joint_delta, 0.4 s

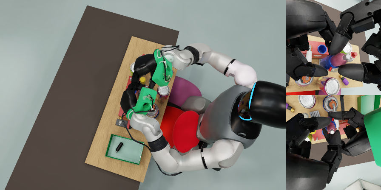R joints -71 -28 35 0 -11 55 51, 332 7 308, -26 43 -86, 84 54 2, 15, tips 5 76 130, 3 101 124, -42 41 60. L joints -56 37 -32 7 -18 37 -34, 333 9 263, -42 -67 -61, -84 54 0, 24, tips 5 -70 129, 1 -102 125, -42 -41 59. Camera 259 236 1110, 9 -24 -97, -93 -36 0

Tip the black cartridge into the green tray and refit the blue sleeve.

R505500498498500495497516t499496501i500500500 L623583557266451647562476t500501500i500499500
